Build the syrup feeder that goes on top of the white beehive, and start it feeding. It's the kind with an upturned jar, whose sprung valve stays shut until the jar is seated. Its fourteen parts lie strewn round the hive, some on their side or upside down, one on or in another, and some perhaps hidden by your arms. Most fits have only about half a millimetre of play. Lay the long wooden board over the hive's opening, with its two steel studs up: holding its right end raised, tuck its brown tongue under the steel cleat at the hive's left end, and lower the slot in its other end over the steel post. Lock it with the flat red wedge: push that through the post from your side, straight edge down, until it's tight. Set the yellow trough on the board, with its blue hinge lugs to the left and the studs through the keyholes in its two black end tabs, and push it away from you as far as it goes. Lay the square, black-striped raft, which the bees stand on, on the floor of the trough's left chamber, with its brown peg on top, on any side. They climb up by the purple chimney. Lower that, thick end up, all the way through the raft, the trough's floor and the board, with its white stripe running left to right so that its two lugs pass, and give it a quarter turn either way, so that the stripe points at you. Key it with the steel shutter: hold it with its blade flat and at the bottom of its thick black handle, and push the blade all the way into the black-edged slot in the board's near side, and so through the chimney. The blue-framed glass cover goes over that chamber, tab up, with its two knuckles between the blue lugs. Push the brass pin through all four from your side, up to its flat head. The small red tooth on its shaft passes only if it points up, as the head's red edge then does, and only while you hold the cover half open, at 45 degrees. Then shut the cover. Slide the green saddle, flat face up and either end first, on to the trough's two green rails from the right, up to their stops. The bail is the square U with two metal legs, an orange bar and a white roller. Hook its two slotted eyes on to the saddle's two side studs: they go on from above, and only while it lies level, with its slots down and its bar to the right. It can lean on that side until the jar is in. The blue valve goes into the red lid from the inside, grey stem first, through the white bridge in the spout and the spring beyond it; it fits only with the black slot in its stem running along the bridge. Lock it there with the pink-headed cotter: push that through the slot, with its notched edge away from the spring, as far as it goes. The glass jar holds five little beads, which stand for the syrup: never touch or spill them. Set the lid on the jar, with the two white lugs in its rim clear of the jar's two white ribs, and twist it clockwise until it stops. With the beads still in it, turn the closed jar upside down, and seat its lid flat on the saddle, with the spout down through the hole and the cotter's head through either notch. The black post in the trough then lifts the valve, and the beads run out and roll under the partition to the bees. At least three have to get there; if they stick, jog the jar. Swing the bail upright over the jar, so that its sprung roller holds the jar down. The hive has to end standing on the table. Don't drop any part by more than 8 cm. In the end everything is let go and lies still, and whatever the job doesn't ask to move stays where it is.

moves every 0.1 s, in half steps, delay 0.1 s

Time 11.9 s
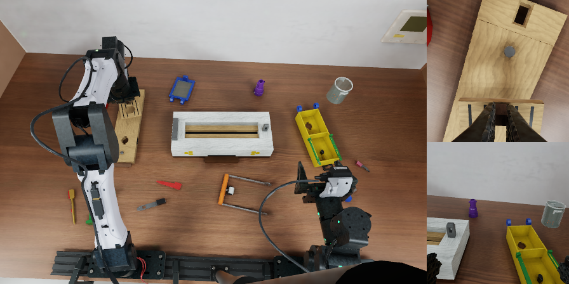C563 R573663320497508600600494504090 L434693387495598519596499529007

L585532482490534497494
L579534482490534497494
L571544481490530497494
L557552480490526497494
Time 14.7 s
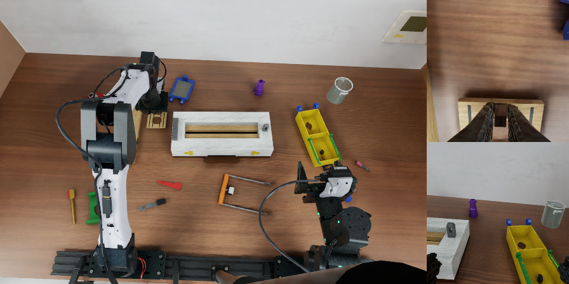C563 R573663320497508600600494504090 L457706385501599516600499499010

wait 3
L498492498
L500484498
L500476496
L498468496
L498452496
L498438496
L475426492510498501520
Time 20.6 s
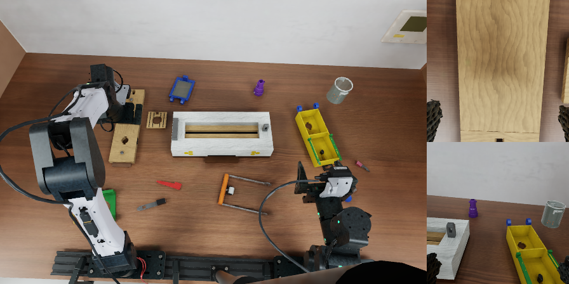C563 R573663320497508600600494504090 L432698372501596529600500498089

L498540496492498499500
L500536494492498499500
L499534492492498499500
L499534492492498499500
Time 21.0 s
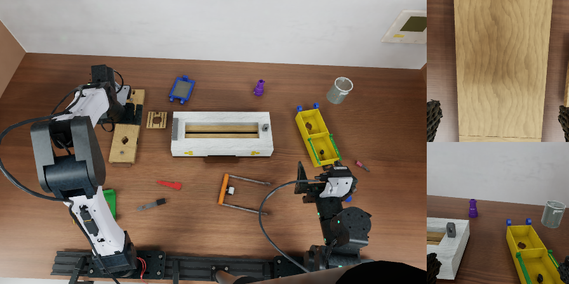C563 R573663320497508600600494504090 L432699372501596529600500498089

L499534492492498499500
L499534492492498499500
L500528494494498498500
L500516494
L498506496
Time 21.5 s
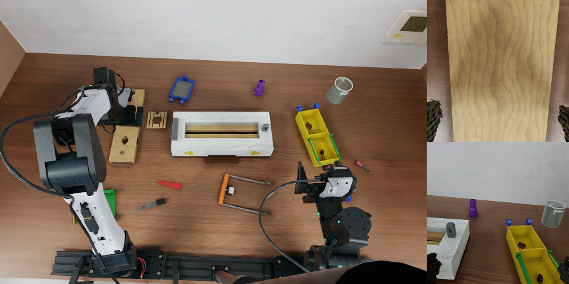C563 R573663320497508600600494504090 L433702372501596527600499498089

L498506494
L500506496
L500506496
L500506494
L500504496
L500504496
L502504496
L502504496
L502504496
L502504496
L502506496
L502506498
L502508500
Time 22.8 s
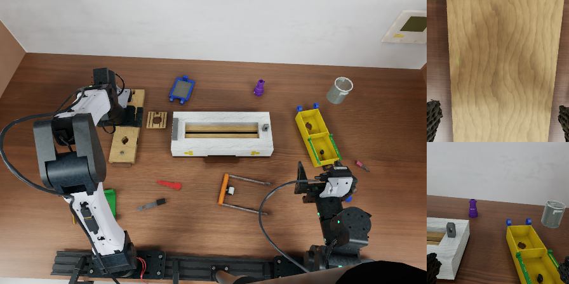C563 R573663320497508600600494504090 L432703372501597526600499499089

L502506502500502500500
L504506502
L504506502
L504510504
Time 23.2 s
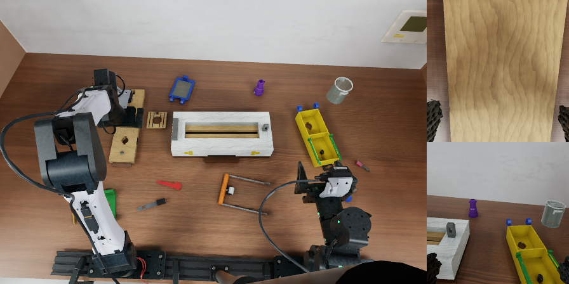C563 R573663320497508600600494504090 L432704372501597526600499499089

L504514504
L504518504
L504518504
L504514502
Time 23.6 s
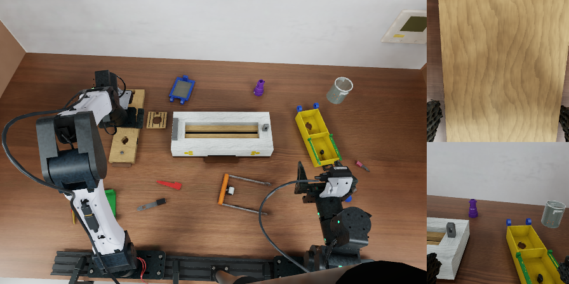C563 R573663320497508600600494504090 L432707373501597526600499499089

L506506502
L506502502
L504498502
L504498502
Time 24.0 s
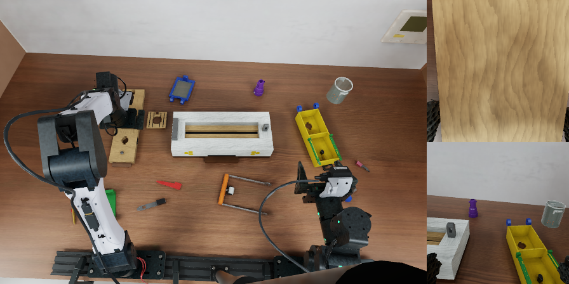C563 R573663320497508600600494504090 L432708373501597526600499499089

L504500502
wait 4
L500500500500500502460
L500500500500500502460
L500500500500500502460
L500500500500500502460
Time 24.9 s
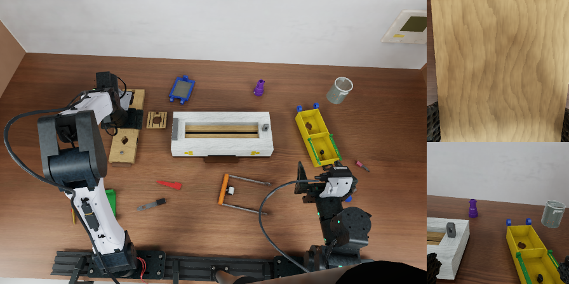C563 R573663320497508600600494504090 L432708373501597526600499499080

L500500500500500502460
L500476500
L500452500
L500430502
L498408506
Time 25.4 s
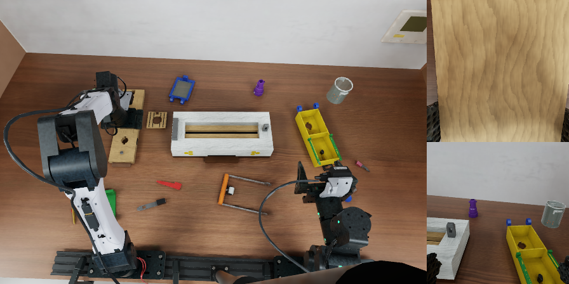C563 R573663320497508600600494504090 L432707372501597524600499499080

L499416516510500501490
L496424526514500503490
L494430532518500503490
L494430532518500505490
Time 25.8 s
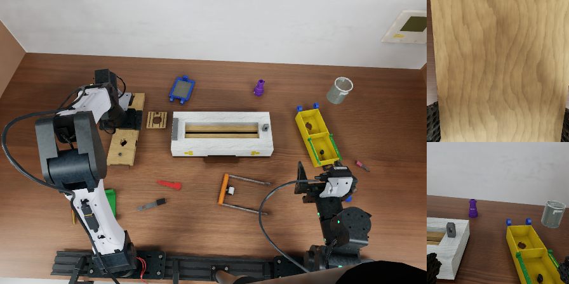C563 R573663320497508600600494504090 L433705368503598518600498499080

L494432534518500505490
L494432534518500505490
L496438530518500503490
L497454520514500503490
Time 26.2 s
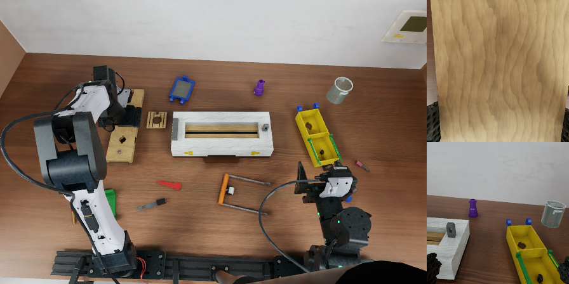C563 R573663320497508600600494504090 L432701371502598522600498499080

L501478510506500502490
hold
L500506500
L500508498
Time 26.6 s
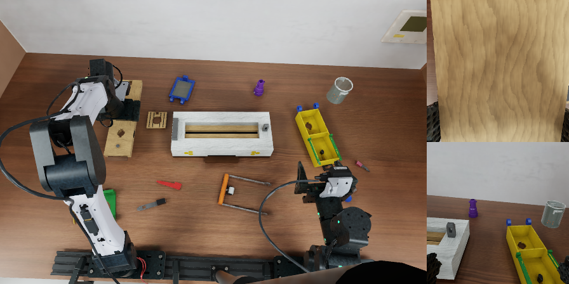C563 R573663320497508600600494504090 L432696373501596527600499499080

L498508498
L500508498
L500508498
L500508498
L500508498
L500508498
L500508498
L528496494500514498490
L555484490500528496490
L559480488500530496490
L573468489504538496490
L578456492508542495490
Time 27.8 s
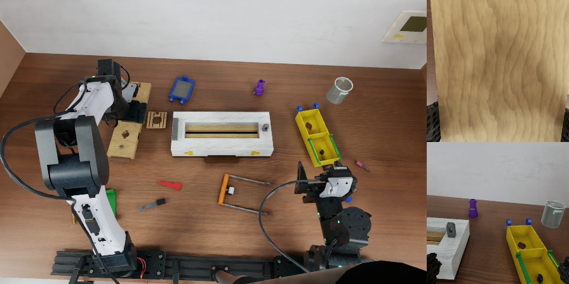C563 R573663320497508600600494504090 L437696372503597524600499492080

L570452493510538495490
L576450492510540493490
L580450490510542493490
L568456493510538493490
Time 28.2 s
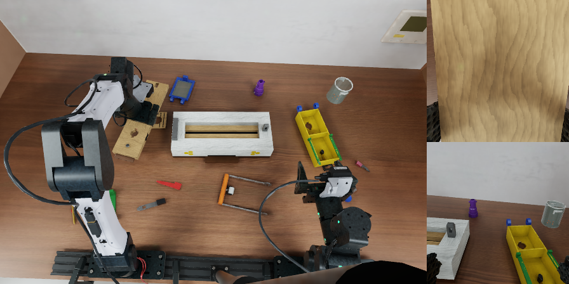C563 R573663320497508600600494504090 L449693370509597523596498472080

L574452497511540491490
L580448494513544491490
L570450497513538491490
L578448496513542491490
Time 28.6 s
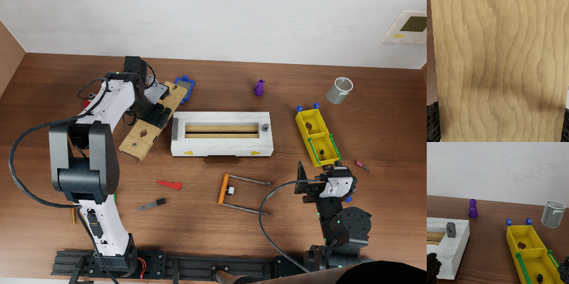C563 R573663320497508600600494504090 L460690369514597521589497455080

L584448494511544489490
L590450491509542487490
L609452486509550483490
L597456489509548485490
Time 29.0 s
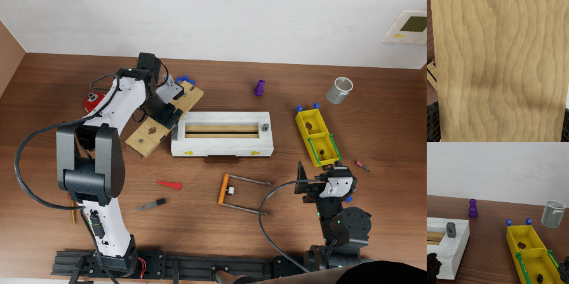C563 R573663320497508600600494504090 L470687368518596520580497439080

L568464493509538489490
L576468492509540489490
L581474488507544489490
L572478491505538490490
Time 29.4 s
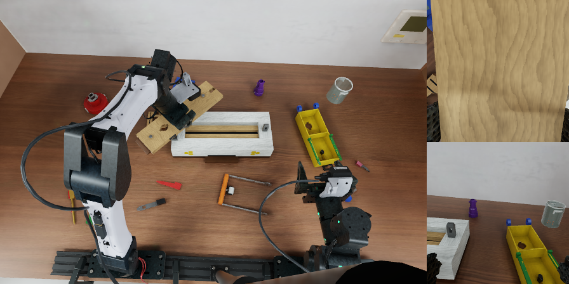C563 R573663320497508600600494504090 L481682367525595519567498426080

L580486490503542490490
L583496486501544492490
L569502487499538492490
L577502484499540492490
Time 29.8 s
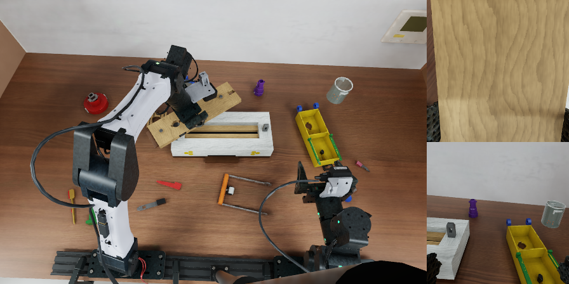C563 R573663320497508600600494504090 L493679366530594517551499414080

L581498486499544492490
L570500491501538492490
L579502484501542490490
L579502484499544490490
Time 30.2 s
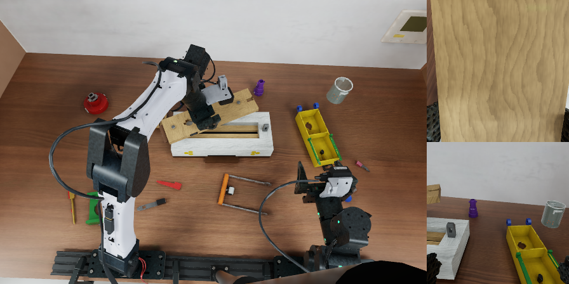C563 R573663320497508600600494504090 L503678364533594512535500406080

L571502487499538490490
L569508485499538490490
L561510484499534490490
L557510488499532492490
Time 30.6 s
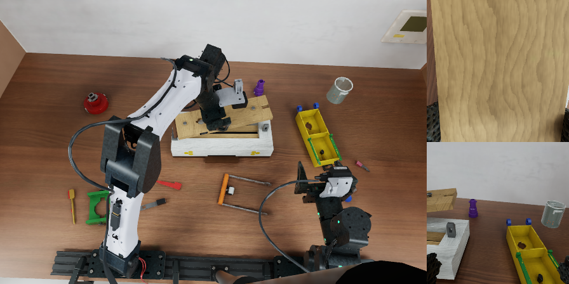C563 R573663320497508600600494504090 L513678363536593507518501402080

L551510486497530492490
L539508487497524492490
L521512490497516492490
L509516491495512492490
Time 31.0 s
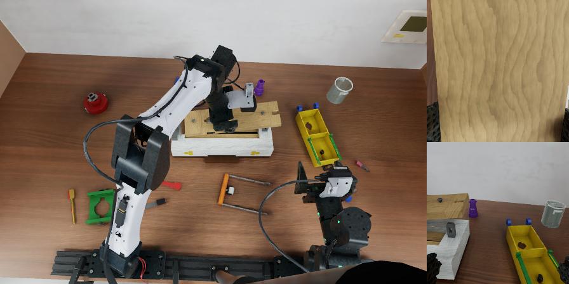C563 R573663320497508600600494504090 L519679362537593504507502400080

L503520492495510492490
L499524492495508492490
L495530488492508495490
L491534483490508495490
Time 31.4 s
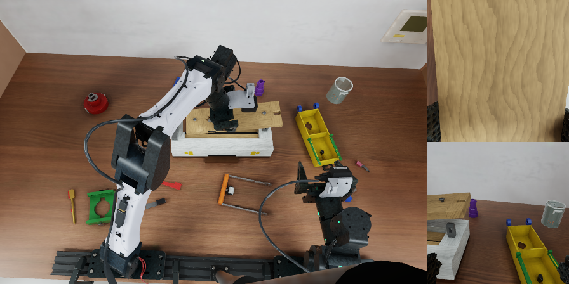C563 R573663320497508600600494504090 L520679363538592506505504400080

L491528485492508495490
L491526485490506495490
L495518486492504495490
L499516486492504495490
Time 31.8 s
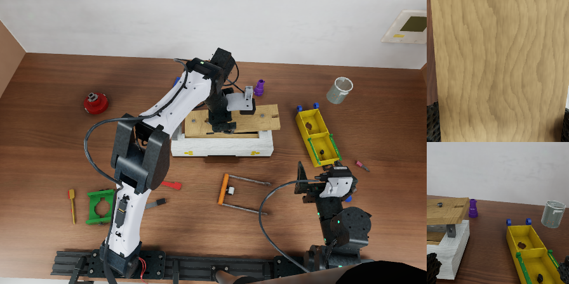C563 R573663320497508600600494504090 L519682363538592504503503400080

L499516486492504495490
L497516486492504495490
L497512488494504494490
L500506494496502496490
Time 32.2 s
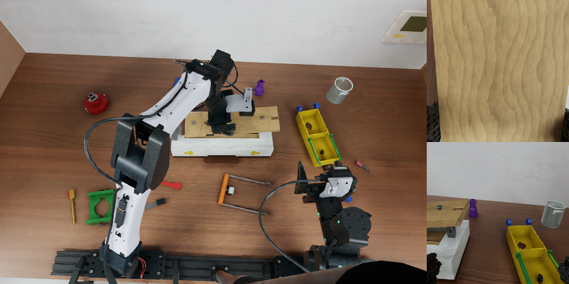C563 R573663320497508600600494504090 L519683362539592502502501400080

L502500496
hold
hold
hold
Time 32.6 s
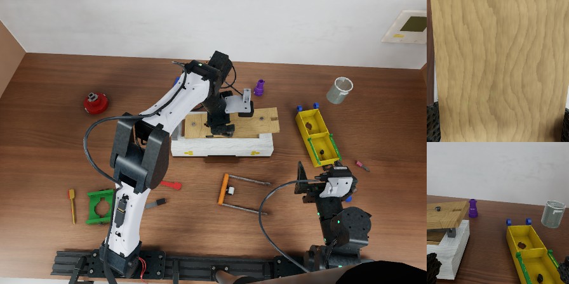C563 R573663320497508600600494504090 L519684361541591500501500400080

hold
L494502498
L490508499
L486510499
L484506499500500500490
L488498501
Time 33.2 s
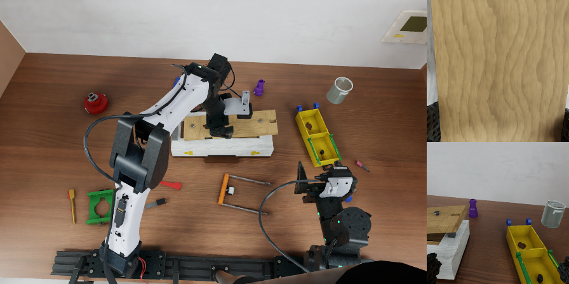C563 R573663320497508600600494504090 L518686361540592499501498400080

L488498501
L490498501
L490498501
L490498501
L488498501
L490498503
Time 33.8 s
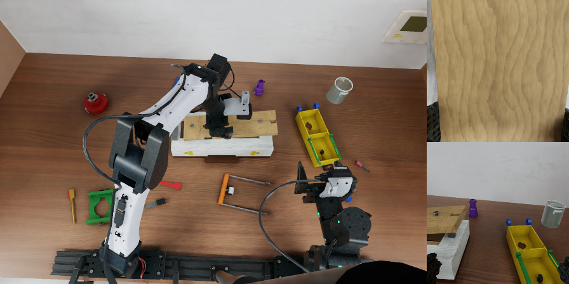C563 R573663320497508600600494504090 L518686360540591499500499400080

L492498503
L498496500
L504496498
L504496498
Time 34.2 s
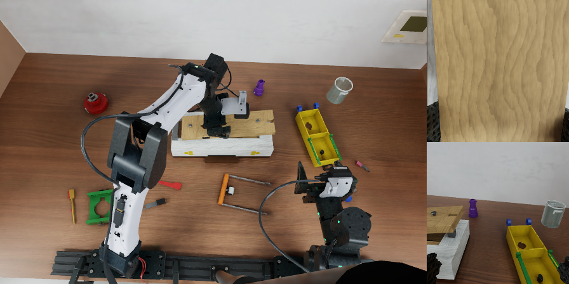C563 R573663320497508600600494504090 L516686361540592499501498400080

L504496498
L504496498
L504496498
L502496498
L502496500
L502496500
L502496500
L500496500
L496494500
L496494500
L498494500
L500494500
L500494500
L500494500
L500496500
hold
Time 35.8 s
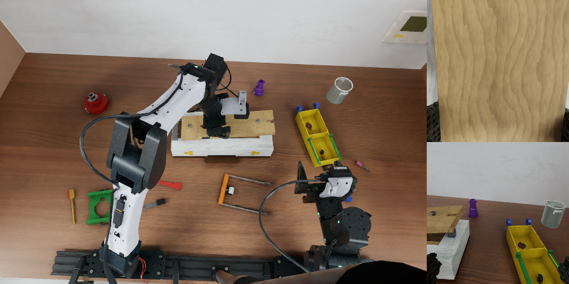C563 R573663320497508600600494504090 L516686361540591499501499400080

hold
hold
hold
L500500502500500498490
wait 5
L500500502
L498500502
L496500502
L494500502
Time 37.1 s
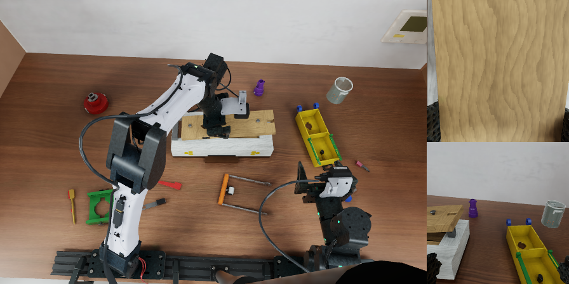C563 R573663320497508600600494504090 L516686360541591499501499400080

L494500502
L494498502
L494498502
L494498502
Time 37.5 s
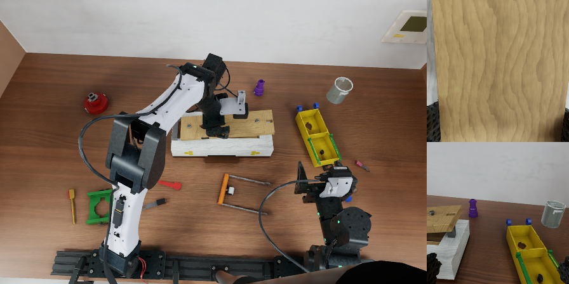C563 R573663320497508600600494504090 L515686360541591499501498400080

L492498503
L492498503
L492498501
L490498501
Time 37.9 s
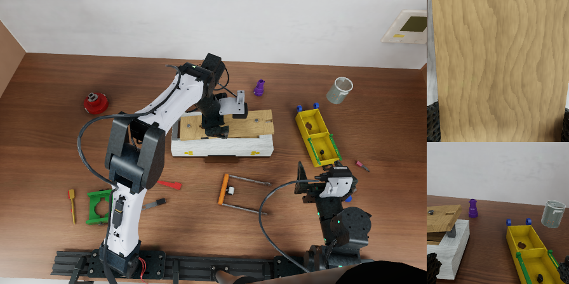C563 R573663320497508600600494504090 L515686361541591499501498400080

L492498501
L492500503
L492500503
L494500502
L494500500
L494500500
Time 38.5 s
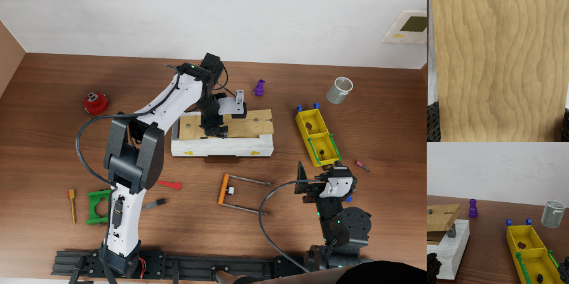C563 R573663320497508600600494504090 L515686361542591499501499400080

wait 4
L502504498
L506506498500502504490
L506506498
L506506500
L502508502500500506490
L502510502500500506490
L502510502501500508490
L502512502501500508490
L502512502501500510490
L504514502501500510490
L504514504501500510490
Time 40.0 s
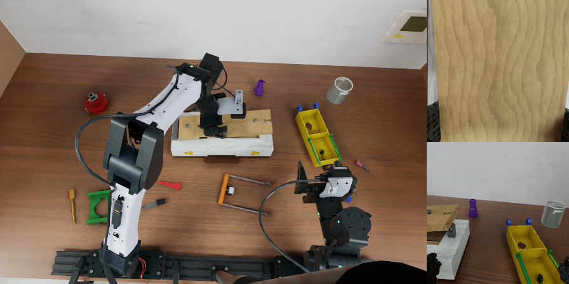C563 R573663320497508600600494504090 L514686361542591499501499400080

L504514506501498510490
L504516506501498510490
L504516506501498510490
L502516506501498510490
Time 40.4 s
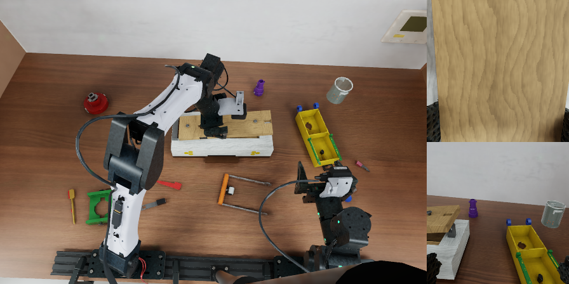C563 R573663320497508600600494504090 L514686360541591499500499400080

L502516506501498510490
L503514508501498510490
L503516508501498508490
L503514508501498508490
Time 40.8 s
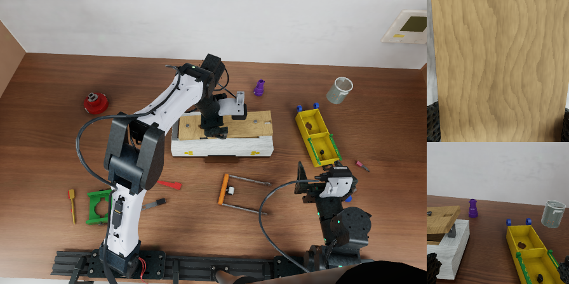C563 R573663320497508600600494504090 L514686360540592500500500400080

L503512508500498506490
L503510508
L501508508
L500506504
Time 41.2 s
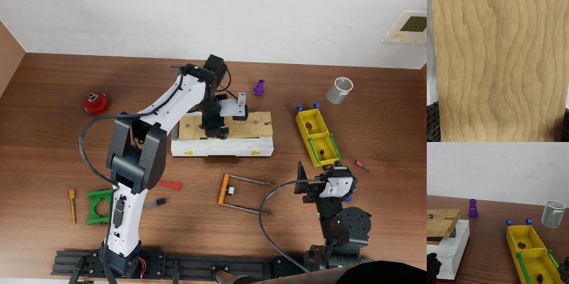C563 R573663320497508600600494504090 L514687361537593500500500400080

L500504502
hold
hold
hold
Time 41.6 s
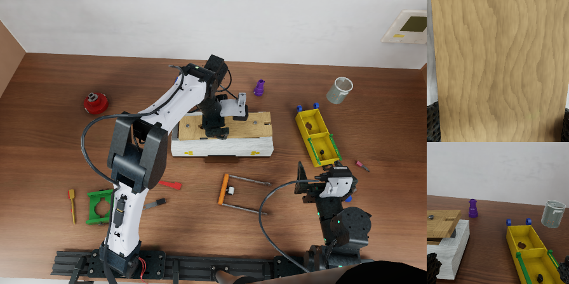C563 R573663320497508600600494504090 L514688361536593500501499400080

L502506500498500502490
L502508500498500504490
L502512500500500506490
L504512500501500508490
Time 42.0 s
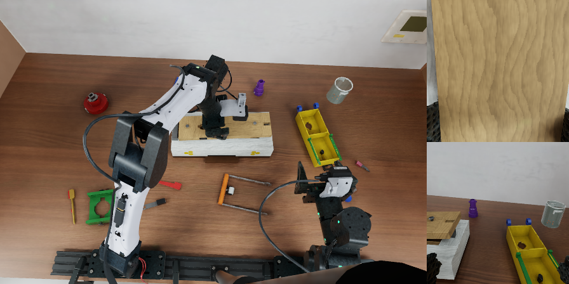C563 R573663320497508600600494504090 L514688361534594499501499400080

L504514500501500508490
L506514500501500508490
L506512500500500506490
L506512500498500506490
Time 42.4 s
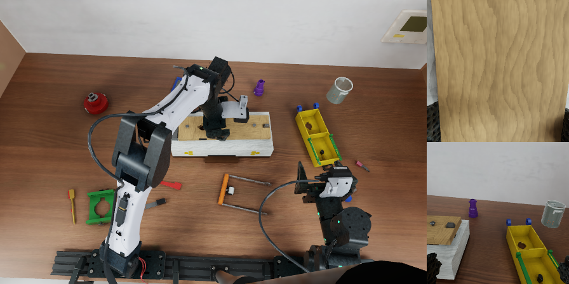C563 R573663320497508600600494504090 L514690361530596499501499400080

L506510500
L506506500
L506504500
L506502500
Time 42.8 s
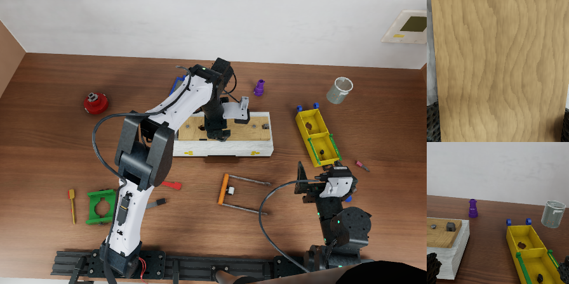C563 R573663320497508600600494504090 L514692361527596499501499400080

L506502500
L506502500
L506502500
L506502500
L504502498
L504502500
L504502498
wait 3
L500500500
L496500502
L496500502500500500514
L496500502500500500510
L496500502500500500509
